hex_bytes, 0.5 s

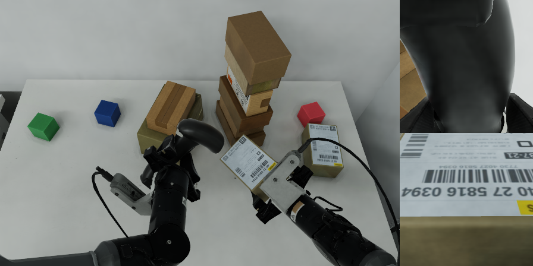R 170 669 319, -31 58 75, 68 -41 60, 80. L -29 566 334, 6 28 96, -59 -77 26, 54. Camera 779, 2 83 55, 100 -3 0

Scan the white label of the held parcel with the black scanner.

799A787F165D8619EE95390879B7E38D59245C9DAC
